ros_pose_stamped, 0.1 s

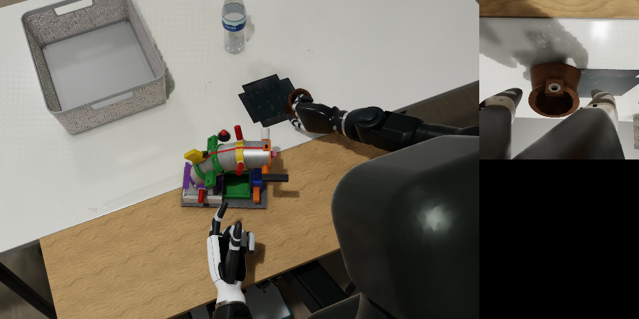R 604 -238 39, 74 -4 -68, 2 100 -4, 70, tips -18 27 218, -12 110 212, -21 60 145, -42 70 137, -64 81 133. L 345 55 206, 61 -32 73, 77 2 -63, 79, tips 21 65 187, 14 161 182, 26 99 132, 45 106 120, 66 117 112. Camera -4 184 1107, 44 -18 -88, -38 -93 0
right_pose: {position: {x: 0.6045, y: -0.2378, z: 0.0391}, orientation: {x: 0.001, y: 0.915, z: -0.021, w: 0.402}}
right_gripper: {position: 0.0701}
right_thumb: {thumb_x: -0.0182, thumb_y: 0.0267, thumb_z: 0.2178}
right_index: {index_x: -0.0116, index_y: 0.1104, index_z: 0.2123}
right_middle: {middle_x: -0.0210, middle_y: 0.0598, middle_z: 0.1451}
right_ring: {ring_x: -0.0418, ring_y: 0.0699, ring_z: 0.1365}
right_little: {little_x: -0.0639, little_y: 0.0808, little_z: 0.1334}
left_pose: {position: {x: 0.3453, y: 0.0548, z: 0.2059}, orientation: {x: -0.127, y: 0.345, z: -0.689, w: 0.625}}
left_gripper: {position: 0.0787}
left_thumb: {thumb_x: 0.0209, thumb_y: 0.0645, thumb_z: 0.1867}
left_index: {index_x: 0.0141, index_y: 0.1609, index_z: 0.1820}
left_middle: {middle_x: 0.0261, middle_y: 0.0986, middle_z: 0.1321}
left_ring: {ring_x: 0.0453, ring_y: 0.1061, ring_z: 0.1197}
left_little: {little_x: 0.0662, little_y: 0.1166, little_z: 0.1119}

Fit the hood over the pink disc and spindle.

right_pose: {position: {x: 0.6096, y: -0.2384, z: 0.0372}, orientation: {x: 0.004, y: 0.916, z: -0.021, w: 0.401}}
right_gripper: {position: 0.0779}
right_thumb: {thumb_x: -0.0182, thumb_y: 0.0272, thumb_z: 0.2178}
right_index: {index_x: -0.0116, index_y: 0.1101, index_z: 0.2123}
left_pose: {position: {x: 0.3455, y: 0.0547, z: 0.2062}, orientation: {x: -0.127, y: 0.345, z: -0.690, w: 0.624}}
left_gripper: {position: 0.0859}
left_thumb: {thumb_x: 0.0210, thumb_y: 0.0651, thumb_z: 0.1868}
left_index: {index_x: 0.0142, index_y: 0.1606, index_z: 0.1821}
